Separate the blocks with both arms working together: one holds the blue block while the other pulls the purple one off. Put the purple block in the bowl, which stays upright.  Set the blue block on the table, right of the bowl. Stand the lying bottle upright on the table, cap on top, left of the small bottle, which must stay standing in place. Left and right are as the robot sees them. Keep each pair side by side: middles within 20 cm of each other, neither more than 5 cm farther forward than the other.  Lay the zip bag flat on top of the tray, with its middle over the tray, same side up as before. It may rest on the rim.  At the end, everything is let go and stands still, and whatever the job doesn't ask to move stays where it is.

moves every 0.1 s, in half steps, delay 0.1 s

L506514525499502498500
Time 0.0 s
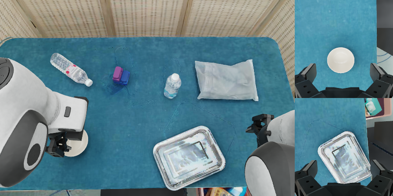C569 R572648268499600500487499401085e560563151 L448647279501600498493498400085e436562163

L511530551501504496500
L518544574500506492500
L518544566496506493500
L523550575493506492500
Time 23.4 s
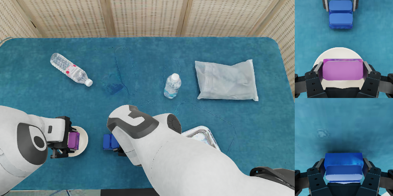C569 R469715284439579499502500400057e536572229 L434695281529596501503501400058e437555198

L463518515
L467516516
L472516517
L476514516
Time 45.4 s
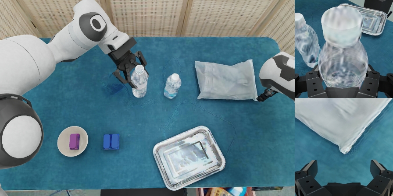C569 R624700330500600500581501558085e581575238 L496685336556563446431499428056e428594267

L503490497
L501494498
L499496498
L499496498
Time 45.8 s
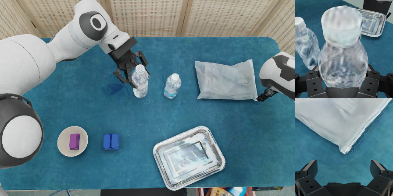C569 R624700330500600500581501558085e581575238 L497684336556562445430500428056e428594267

L499496498
L499496498
L499496498
L501496496
L501496498
L499496498
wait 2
L499504498
L501510498
L501516498
L502520499
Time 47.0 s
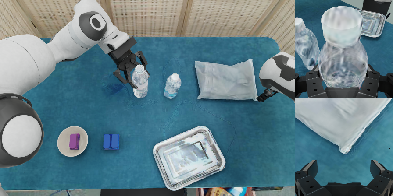C569 R624700330500600500581500558085e581575238 L497685336557561445430500428056e428595268

L500524500
L501524502
L499518504
L500514506
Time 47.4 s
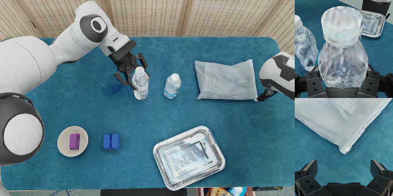C569 R624700330500600500581500558085e581575238 L497687335557560444430500429056e427596268

L498510507
L498508507
L498508507
L498508507
L498508507
L498508507
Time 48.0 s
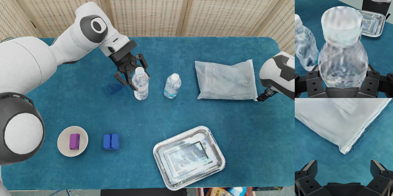C569 R624700330500600500581500558085e581575238 L497687335557560444430500429056e427597269

L497508505
L498506501
L498506499
L497506497
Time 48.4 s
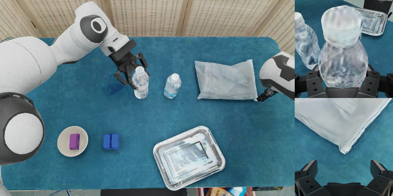C569 R624700330500600500581500558085e581575238 L497688336558561445431501428056e427597269

L499506496
L499506496
L499504496
L499504496
L499504496
L499504496
L499504496
L499504496501500502529
L499504496501500502529
L499504496501500502529
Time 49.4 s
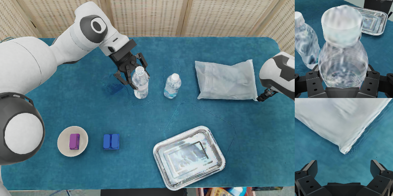C569 R624700330500600500581500558085e581575238 L497688336558561445431501428060e427597269

L499504496501500502521
L498502494501500502513
L498502494
L498502494
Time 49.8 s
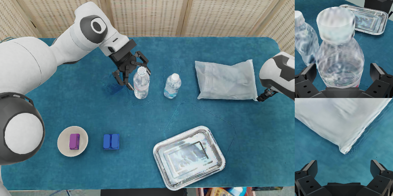C569 R624700330500600500581500558085e581575238 L497688337558561445431501428085e427597269

L499500496
L499498496
L499498496
L499498496
L499498496
L499498496
L499498496
L497496497
R499522502500500500471 L481478514
R498544507500500500471 L464460532
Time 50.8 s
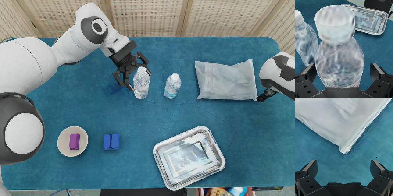C569 R624700330500600500581500558083e581576238 L497689336558561445431501428085e427597269

R497562509500502500474 L451444544
R497568511500502500483 L440432551
R497566511500502500493 L437428555
R497556511 L439430554
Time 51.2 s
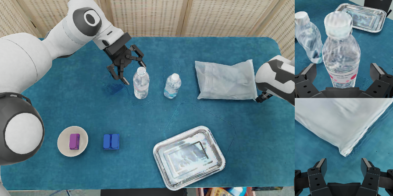C569 R624706329501600500581500559055e582578240 L491683342557563447431502428085e427596268

R498546513 L428444545499500504500
R498540513 L419460535500500508500
R496536514 L411472525503498511500
R496534516 L421474486506498513500
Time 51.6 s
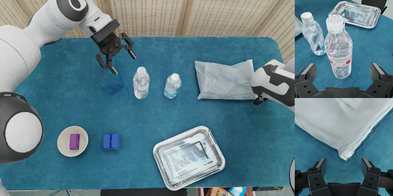C569 R624712329501600499581499559056e582580243 L481675348555567449431502428085e426596268

R496532516 L432470454508498514500
R496528516 L445468429509498516500
R496522516 L463476434508500512500
R496518516 L484486432508500512500
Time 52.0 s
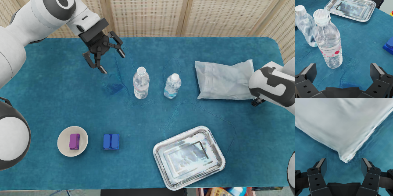C569 R624715329502600499581499559056e583582244 L471671344551573454432501427085e424588262

R497516518 L499496435507500510500
R497514518 L511502440505498509500
R497514518 L513502446504498507500
R497514518 L511498453504498505500
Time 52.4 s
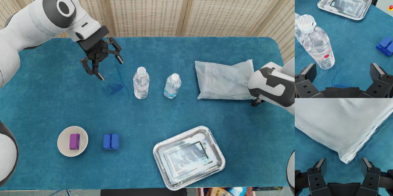C569 R624715329502600499581499559056e583582244 L471671338546577456431500427085e425580256

R497514518 L511496461
R498514515 L511494467504496499500
R502510512 L512494471504496499500
R504506507 L515492473
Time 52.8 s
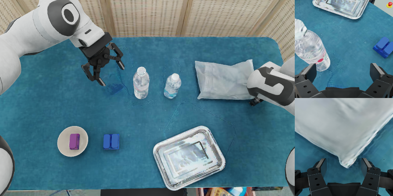C569 R623717330500600500581500559056e583583245 L472672333543580458431499428085e427575251

R506502505 L515492474
R503500503 L513490481
L513490488
L510490493501496496500
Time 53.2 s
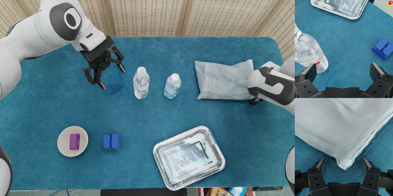C569 R624717331500600500581500558056e584584246 L472672331542580458431498428085e428573249

L511490495500496494500
L511490495500496494500
L511492495500496494500
L510492497500496494500
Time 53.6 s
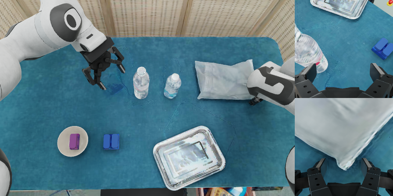C569 R624717331500600500581500558056e584584246 L472672331542581459431499427085e428572248

L511490497498496494500
L511490497498496494500
L511490497498496494500
L511490497498496494500
L511490497498496494500
L511490497498496494500
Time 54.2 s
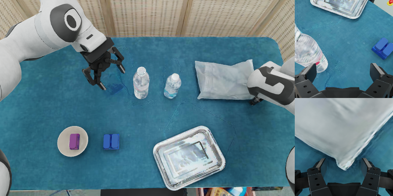C569 R624717331500600500582500558056e584584246 L472672330542581459431499427085e428572248

L510492497498498494500
L506494498
L501496498
hold
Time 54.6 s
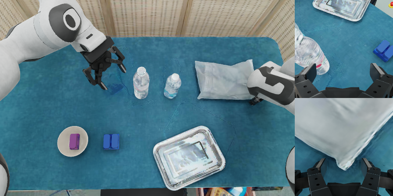C569 R624717331500600500582500558056e584584246 L473671330544580459432500427085e428572248

hold
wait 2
R502498499498500501460
R502498499498500501460
R500500500498500501460
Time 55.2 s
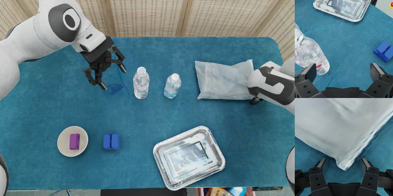C569 R624717331500600500582500558044e584584246 L474671330545580459432500426085e428572248

R499500498498500501460
R499500496498500501465
R499500496498500501469
R499500496498500501470
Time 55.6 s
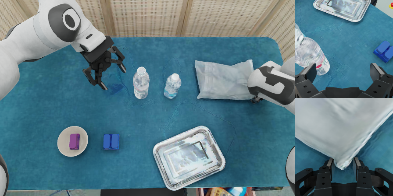C569 R624717331500600500582500558030e584584246 L474671330545580459432500426085e428572248

R499500496498500501470
R499500496
R499500496
R499500496
R499500496
R499452496
R499406496
R512398471500492500490
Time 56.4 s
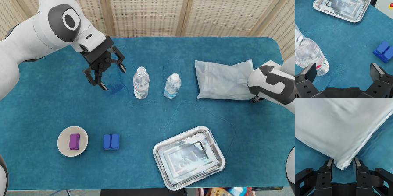C569 R624715331499600499582501557030e584583244 L474671330545579459432500427085e428572247

R526404446501484498490
R536422418503478497490
R527452423502480499490
R513464411502478499490
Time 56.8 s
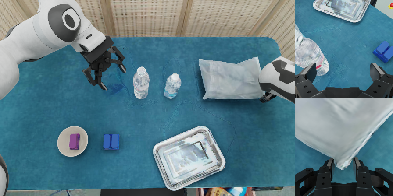C569 R628705327500600499579501561030e584577239 L474671330545579459432500427085e428572247

R501468406502476499490
R494466397504472499490
R493466421506476498490
R485466417508476498490
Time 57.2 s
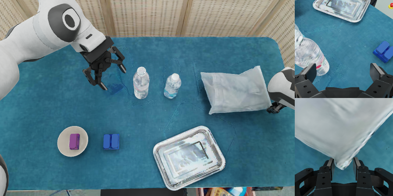C569 R630703315498600496574504567030e584572233 L474671330545579459432500427085e428572247

R478466413510474497490
R472468402510472497490
R476472420507476496490
R467474418507476496490
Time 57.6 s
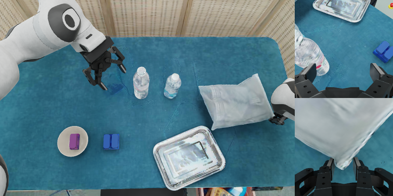C569 R628701302498600496566504575030e582567224 L474671330545579459432500427085e428572247

R460476416507474496490
R451478408510472497490
R460480424510476497490
R454480424510476497490
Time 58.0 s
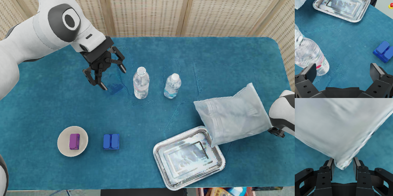C569 R623700292498600496559504581030e579562217 L474671330545579459432500427085e428572247

R446482424509474495490
R436484419507472496490
R447486435507478496490
R441488436509476495490
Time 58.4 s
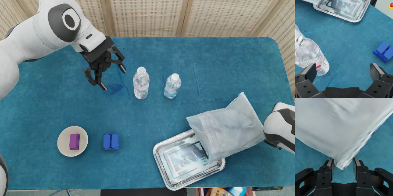C569 R617700284498600496552504585030e576559211 L474671330545579459432500427085e428572247

R434490441510474497490
R422492436510472497490
R434492449510476497490
R427494457510476497490
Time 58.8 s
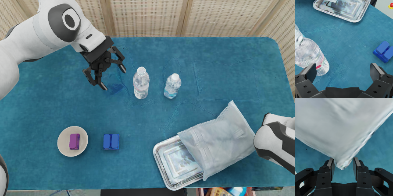C569 R609701277498600496544504590030e573557204 L474671330545579459432500427085e428572247

R420498464510474497490
R408502465510472497490
R427500472508476498490
R424502483508476498490
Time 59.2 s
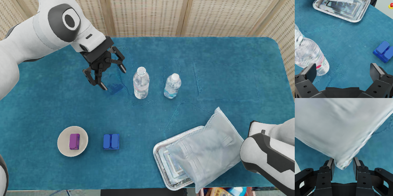C569 R598702272499600496535504594030e569556200 L474671330545579459432500427085e428572247

R427504495510478497490
R425506502510478497490
R430506502508480498490
R449504499508486500490
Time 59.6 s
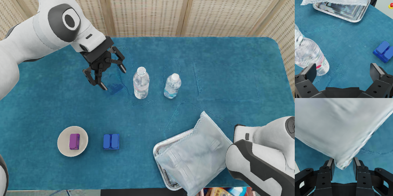C569 R588703272500600496524504597030e567556199 L474671330545579459432500427085e428572247

R470512497508494500490
R486522496508498500490
R492528494506500500490
R492530494
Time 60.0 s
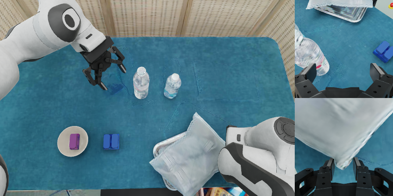C569 R584705273500600497520503598030e566556201 L474670330545579459432500427085e428572247

R493528496
R493526496506500500490
R495524497506500500490
R495524497506500500490
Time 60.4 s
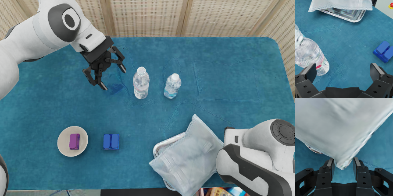C569 R583708272500600497520503598030e567557204 L474670330545579459432500427085e428572247

R495518497506500498490
R496510499506500498490
R496504499506500498490
R498500501506500498490
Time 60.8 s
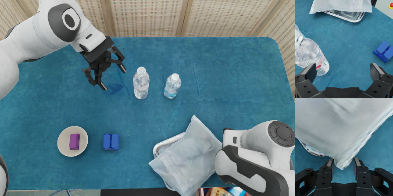C569 R583711272499600497520503598030e568557207 L474670330545579459432500427085e428572247

R498500501506500498490
R498500501506500498490
R498500501506500498520
R498498501506500498520
R498498501506500498520
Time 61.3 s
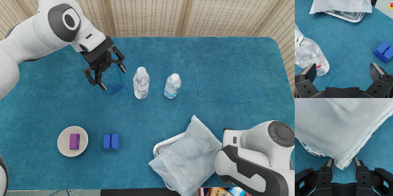C569 R583711272499600497521503598033e568557207 L474670330545579459432500427085e428572247

R498500499506498498514
R497500497506498498505
R496500495
R496502493
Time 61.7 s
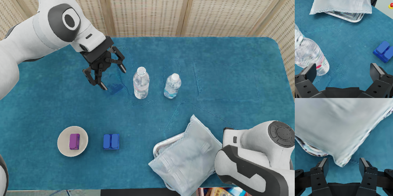C569 R583711273500600498521502598050e568557207 L474670330545579459432500427085e428572247

R496502493
R496502493
R495502491
R495502491
R495502491
R495502491
R495502491
R495502491
R498500494
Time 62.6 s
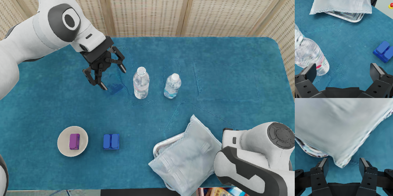C569 R583711273500600499520501598050e568557207 L474670330545579459432500427085e428572247

R501498496
R504496499
R504496499
R504496499
R504496499
R504496499
R504496499
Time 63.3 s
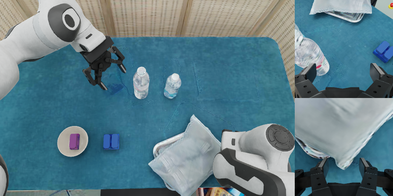C569 R582711272500600500520500598050e568557207 L474670330545579459432500427085e428572247

R502496499
R502496499
hold
hold
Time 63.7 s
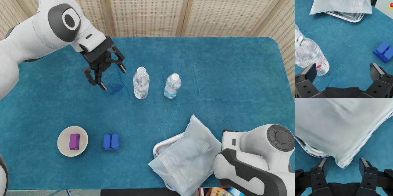C569 R583711272500600500520500598050e568557206 L474670330545579459432500427085e428572247

R499450498
R499402498
R499378496
R497370497
R494404495
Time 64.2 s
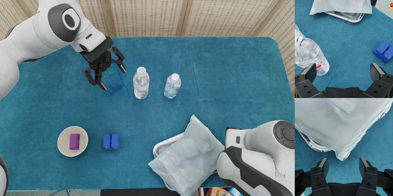C569 R583702273501600500520500598050e565555197 L474670330545579459432500427085e428572247

R494444494
R493478492
R493498490495502504500
R493504490493502504500
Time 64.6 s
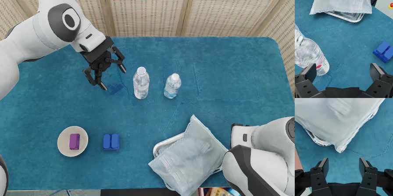C569 R583692273502600502520497598050e562555184 L474670330545579459432500427085e428572247

R493502492493502504500
R494502495495502504500
R494500495495502504500
R495500497495502504500
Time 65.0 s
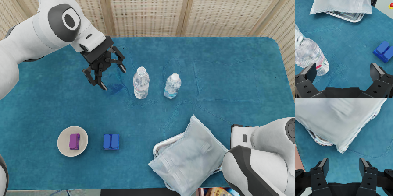C569 R583692273502600502520498598050e562555184 L474670330545579459432500427085e428572247

R495500497495502504500
R495500497495502504500
R495500497495502504500
R495500497495502504500
R496500499
R497498503
R497498505
